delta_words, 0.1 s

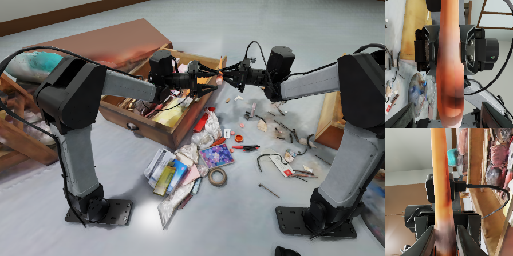R 95 338 516, -95 2 31, 0 100 -6, 20. L 61 337 473, 100 2 1, 2 -100 6, 57. Camera 555, -4 79 61, 100 5 0

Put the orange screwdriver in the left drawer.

R right 0 close 20 L right 15 up 2 away 3 tipnear 1 ccw 2 close 1
